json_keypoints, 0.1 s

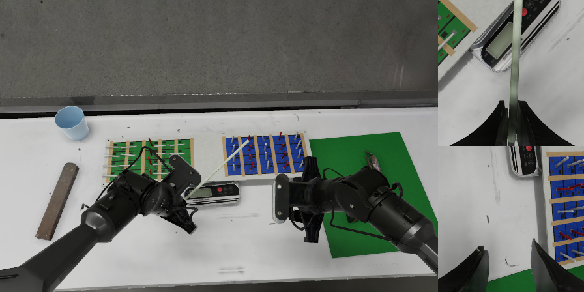R 246 -120 172, 28 25 -93, 96 -3 28, 36. L 256 125 117, 25 -20 -95, -72 -70 -4, 6. Camera -22 42 871, 50 -1 -87, -1 -100 1
{"right": {"points": [212.3, -150.4, 282.8, 219.2, -119.6, 163.6, 273.0, -121.2, 179.6]}, "left": {"points": [225.6, 149.6, 230.2, 246.5, 116.1, 116.2, 264.9, 134.0, 117.2]}}

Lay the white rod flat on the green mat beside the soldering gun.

{"right": {"points": [206.9, -140.8, 268.4, 219.9, -110.1, 149.7, 272.7, -111.1, 168.5]}, "left": {"points": [228.5, 144.3, 236.8, 257.2, 112.1, 124.4, 272.7, 124.4, 126.6]}}
